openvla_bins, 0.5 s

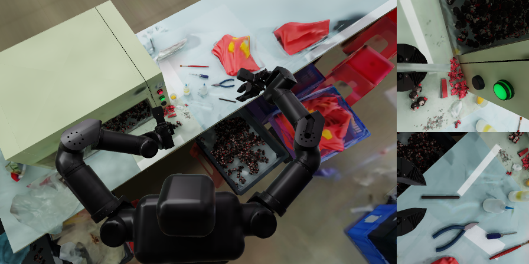R 219 -198 1141, -42 18 89, 22 -93 29, 39. L -179 -37 1118, -17 -25 95, 95 -28 9, 6. Camera 1125, 0 -30 -95

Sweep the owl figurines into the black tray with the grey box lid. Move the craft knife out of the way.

128 128 128 128 128 128 107 150 123 130 127 127 125 1
